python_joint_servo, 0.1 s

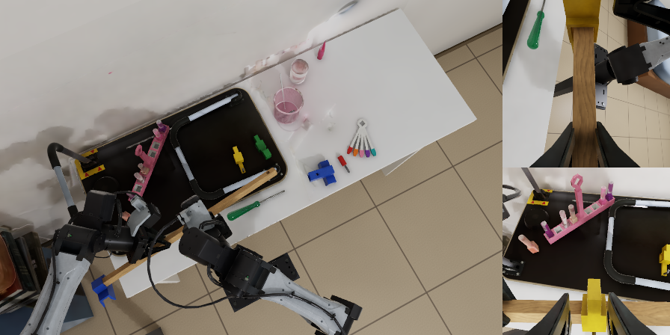R joints 36 43 59 -61 18 20, 203 -170 260, 74 14 -66, 15 -99 -4, 30. L joints -39 99 87 -64 52 23, 193 -77 210, -38 -70 -60, -79 -9 61, 16. Camera 15 -224 1249, 23 -12 -97, -45 -89 0
right.servo_j([0.623, 0.745, 1.033, -1.061, 0.321, 0.348])
right.gripper.move(0.030)
left.servo_j([-0.680, 1.732, 1.512, -1.121, 0.908, 0.409])
left.gripper.move(0.016)

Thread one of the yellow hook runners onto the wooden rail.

right.servo_j([0.662, 0.697, 1.065, -1.151, 0.369, 0.395])
left.gripper.move(0.000)
